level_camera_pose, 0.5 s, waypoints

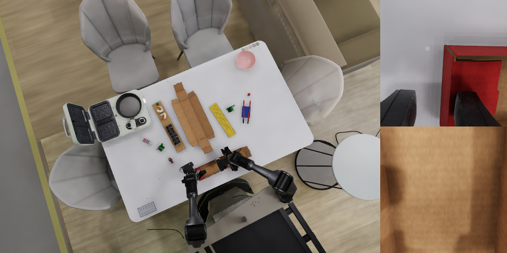R 232 1483 2, -5 100 -4, -41 2 91, 80. L 18 1452 -89, 12 99 8, 91 -14 40, 24. Camera 1497, -1 99 15, 100 1 0
R558871250495600496459502591080 L505863228512599508591486540024

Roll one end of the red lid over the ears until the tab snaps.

R557871250493600496459501591079 L506867227501600500591500541010
